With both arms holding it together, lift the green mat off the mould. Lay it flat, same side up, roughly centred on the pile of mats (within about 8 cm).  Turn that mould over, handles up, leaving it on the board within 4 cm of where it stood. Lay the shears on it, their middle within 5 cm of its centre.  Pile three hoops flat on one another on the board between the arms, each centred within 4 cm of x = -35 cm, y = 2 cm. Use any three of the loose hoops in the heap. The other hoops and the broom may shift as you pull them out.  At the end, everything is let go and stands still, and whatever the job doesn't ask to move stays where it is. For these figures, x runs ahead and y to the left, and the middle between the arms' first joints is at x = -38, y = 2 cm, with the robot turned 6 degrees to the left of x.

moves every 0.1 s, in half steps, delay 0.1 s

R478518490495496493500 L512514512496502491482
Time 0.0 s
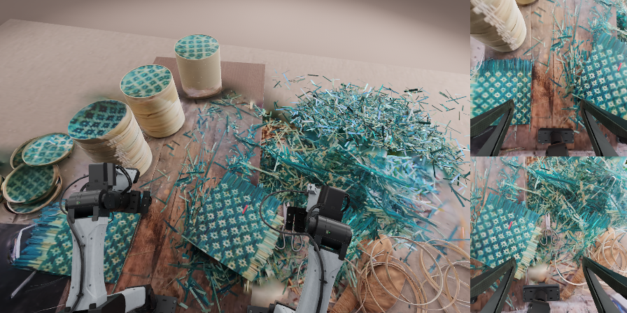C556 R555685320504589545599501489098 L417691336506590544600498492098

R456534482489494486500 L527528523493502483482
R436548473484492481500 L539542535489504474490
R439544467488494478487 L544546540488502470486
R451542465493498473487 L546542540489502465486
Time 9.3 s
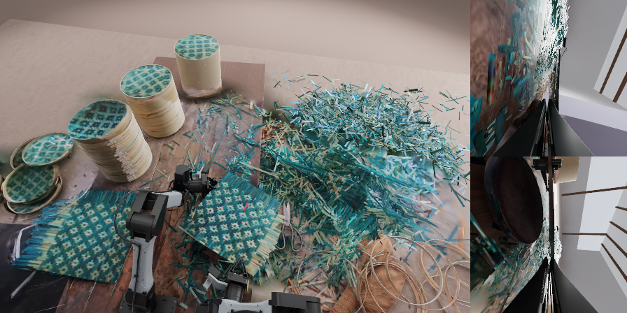C556 R505728298521526594512404524005 L489745377598514512511403523006

hold
R497500507500496500496 L488498502500496500496
R494498511500492500496 L472496505500492500496
R493496518500488500496 L463492507500490500496
R494496522502486500496 L461488511502488500496
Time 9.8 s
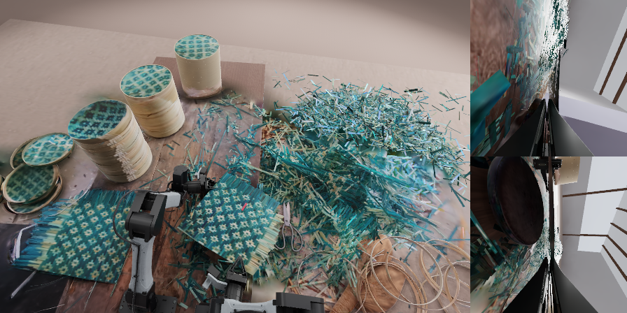C556 R504728299519527594512404525005 L487746377598514514511404525006

R492494522504486497496 L460482514504488499496
R486494523504486497496 L458480514504488499496
R482492524505486495496 L456478514506488497496
R482492524505486495496 L456480514504488497496
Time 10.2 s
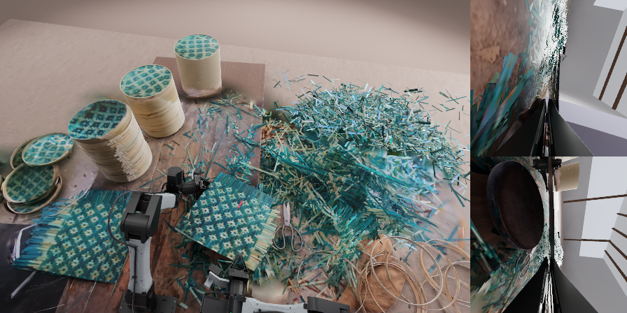C556 R504727301512528595511404527005 L481746378597516521510404526006

R483490528503484495496 L452480513504486497496
R481486530504482497496 L446476514504484497496
R478484537505476495496 L432472515506480497496
R476482543505472495496 L420468517506476497496
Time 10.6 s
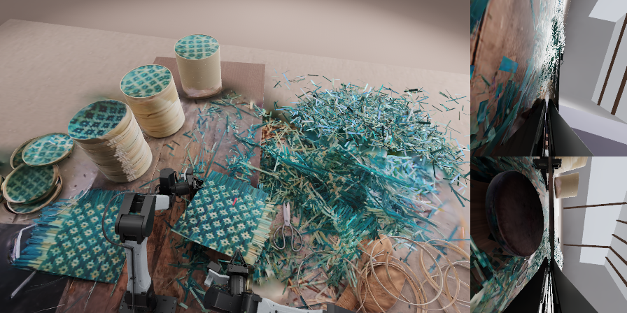C556 R502727305504528596509404528005 L473746379594516529508404527006

R480482534507478495496 L439468514506482497496
R478480537507476495496 L437462514508480499496
R479480541509474496496 L433460511508478499496
R478480545507470497496 L422464509508474499496
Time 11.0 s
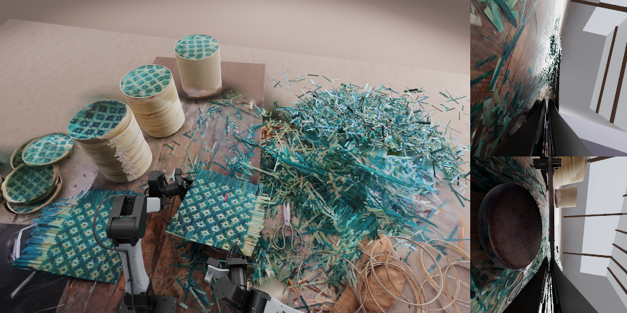C556 R499725310493529596506404529005 L461744381590516540505404528005

R476480545507468497496 L420464505508472499496
R474480544509468496496 L421462503508474499496
R473478542510468498496 L423462500508474499496
R469476540510466500496 L420462497510474498496
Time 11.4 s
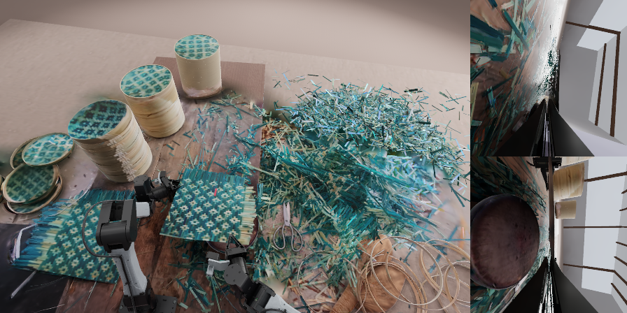C556 R496724317478529593502405530005 L447743381583517553501404529005

R469474539510466500496 L419462493510472498496
R465472539512466500496 L417458489510472498496
R462470538512466500496 L416454485510472500496
R460468534512466500496 L417452483510472500496
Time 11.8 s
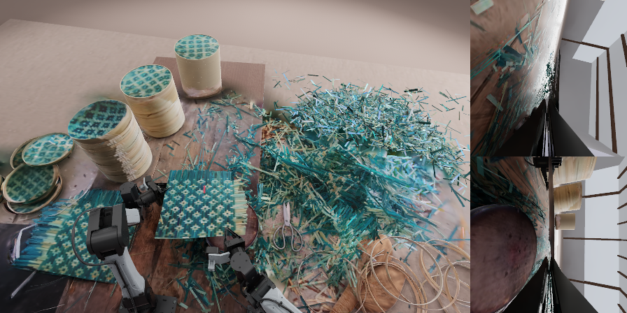C556 R492723323464529589498405530005 L433741378573517566497404528005

R461470532512466500496 L421456478510472500496
R473478519510476500496 L451462489510482498496
R473480517510476500496 L454464484510484500496
R468480516510476500496 L447462479510482500496
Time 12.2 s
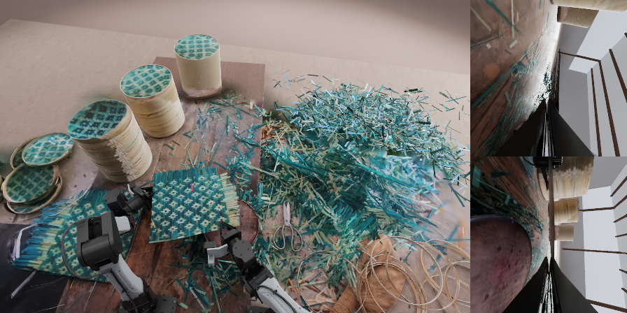C556 R487721328452528583494404529005 L421739374563517576494404527005

R459478518510470500496 L431460466510476500496
R468480512510476500496 L451462479510484500496
R469480508511476502496 L455464476508484500496
R467482508511476502496 L450464473508482500496
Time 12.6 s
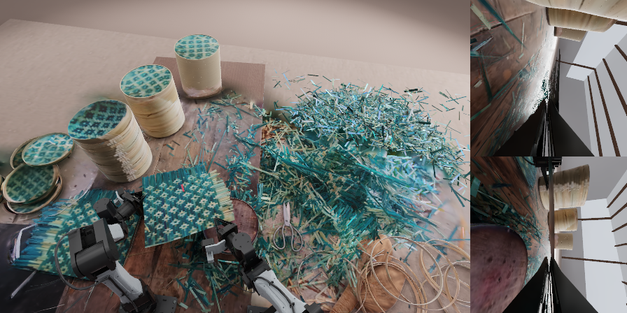C556 R482720330442527577491404527005 L411737369553517583491404525005

R457480508509470502496 L435464459508478500496
R466482504509478502496 L454468472508486500496
R465484500509478502496 L458470471508486500496
R463486499509478502496 L453472464506484501496
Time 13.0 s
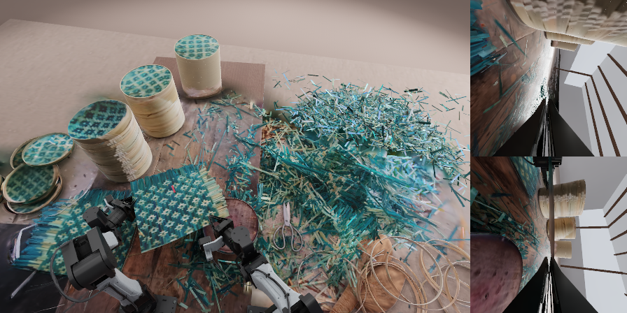C556 R477719332434526571489404525005 L402734363544516588489403523005

R453486499507472503496 L440470450506480501496
R463486497507478503496 L457472467506486501496
R462488495507480503496 L459474467506488501496
R460492491505480503496 L454478462504488501496
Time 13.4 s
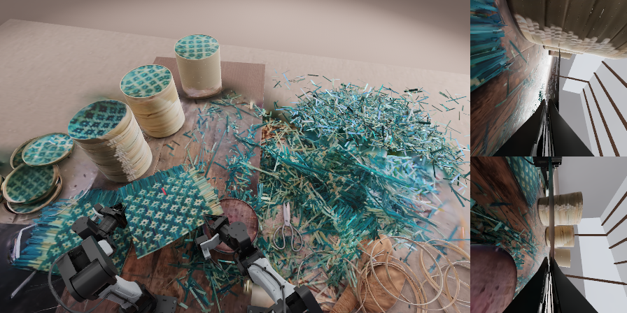C556 R472717332427524564487403522005 L394732355535515593488403520005

R449490489507476503496 L441476446507482503496
R462490493507482503496 L456476463506488501496
R462492491505482503496 L458478461504488501496
R457494490505480503496 L453480458505488503496
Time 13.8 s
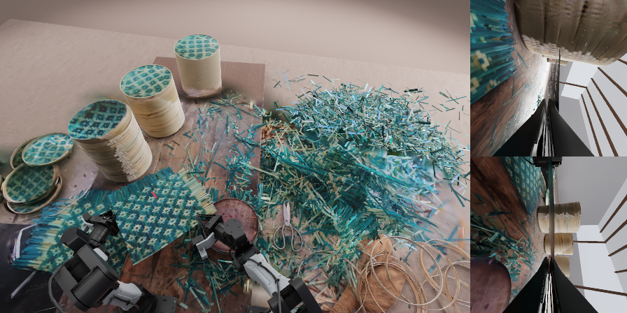C556 R466717332421523557486403520005 L386730348526514596487403518005

R446492486505478505496 L440478442505484503496
R461494489505484503496 L458482461504490501496
R461496487503484504496 L460482461502490502496
R455496486503482504496 L455482458502488502496
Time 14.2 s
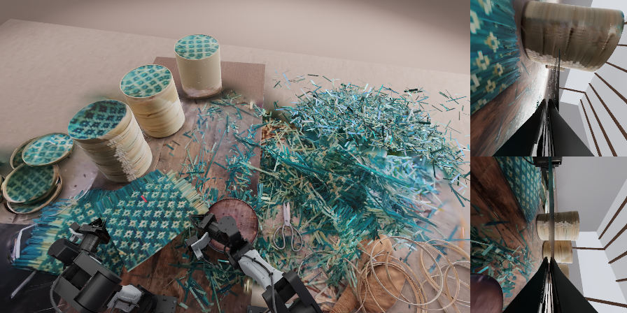C556 R459716331417522551485403518005 L379729340517513598486402516005

R442496485503478506496 L440480442503484504496
R457496488503484506496 L454482462505490503496
R453496489503484506496 L453480464503492504496
R447496488503484506496 L448478461503490504496
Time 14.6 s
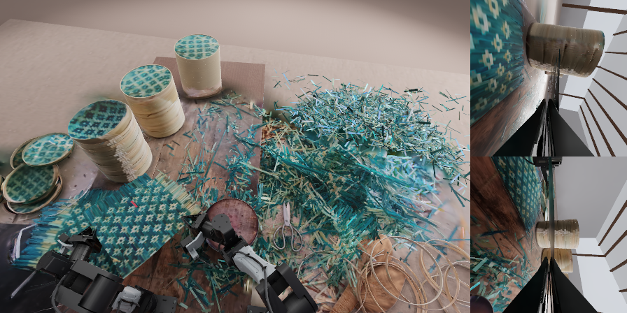C556 R453716330412521543485403517005 L371728332509513599486402514005

R432494486503480506496 L433474448503486506496
R451494489503484506496 L453478464503492504496
R449498489503484506496 L451482467503492504496
R441502489501484506496 L444484462503490504496
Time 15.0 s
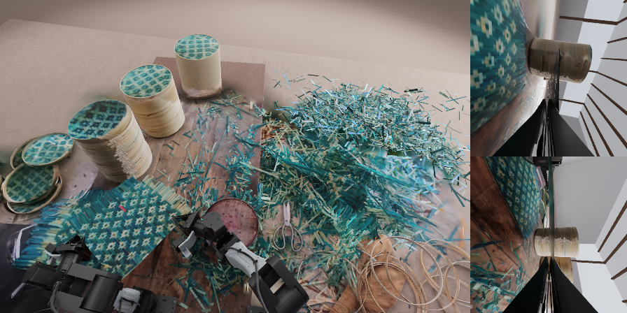C556 R444716329409520536485402515005 L363727324500513599486402513005

R424502488503480507496 L428480451503486506496
R445502488503484506496 L445486468503492504496
R442506493501484506496 L444490472502492502496
R432508497501484506496 L436492472502490502496
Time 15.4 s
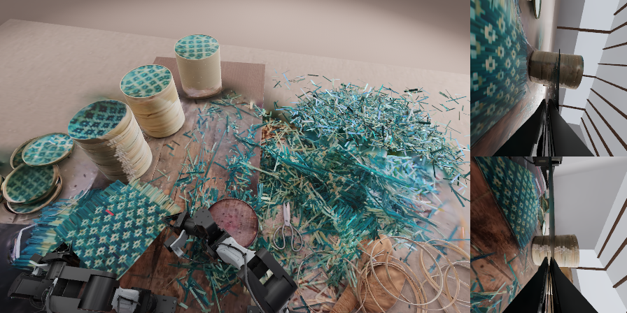C556 R435716328406518529486402513005 L354725317492512599487401511005

R412508498501480506496 L418490463503486504496
R409510503501480508496 L414490467503488506496
R410512507501480508496 L416492477503488506496
R410514511501482508496 L417492483503488506496
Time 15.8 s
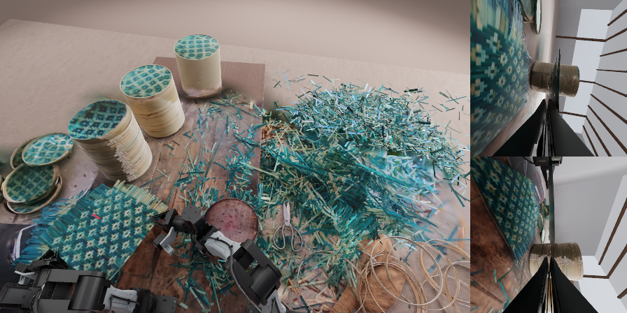C556 R422717330403516520486402512005 L343725311483512598488401511005

R412516517503482507496 L419494491505490505496
R414516518503484507496 L418494497505492507496
R415520522503484507496 L419496501505492507496
R417524524504484509496 L424500506505492507496
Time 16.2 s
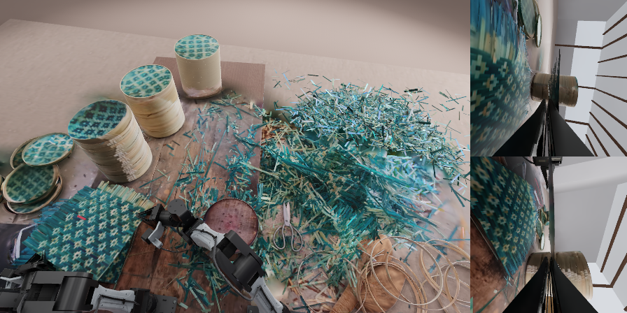C556 R408721334402514512488401512005 L330726309474512596490401510005

R420528527504486509496 L425502512505494507496
R424530529502486510496 L430504515503494507496
R431536531501488508496 L432512519503496506496
R435542531501488508496 L435520524503496506496
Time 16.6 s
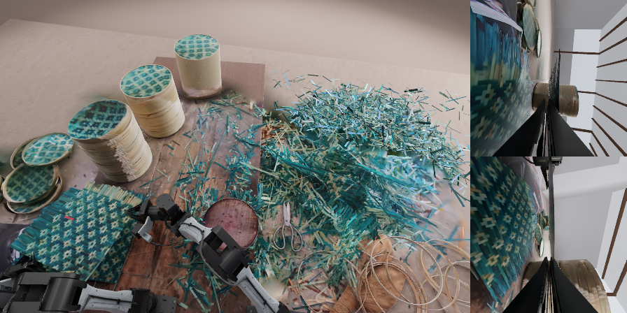C556 R395726339401510505490401511005 L319729308467511594492401509005

R444542525503490506496 L444524525505498505496
R449554522503490506496 L450536524505498505496
R451560521503490506496 L453542523505498505496
R466548513503492506496 L465528521505500505496
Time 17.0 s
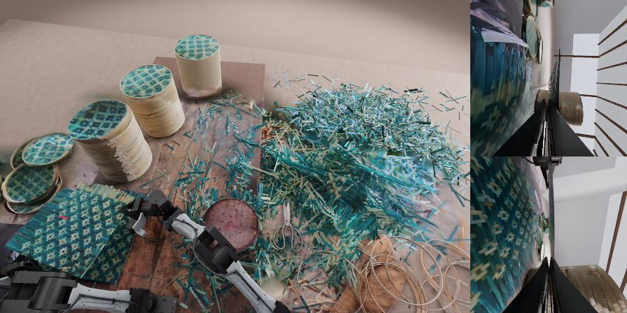C556 R385733344400509500492401511005 L310734310463511592494401509005

R475556507503494506496 L473538519
R480562504503496506496 L477546519505502503496
R484562503503496506496 L479546518
R492560500 L487546517
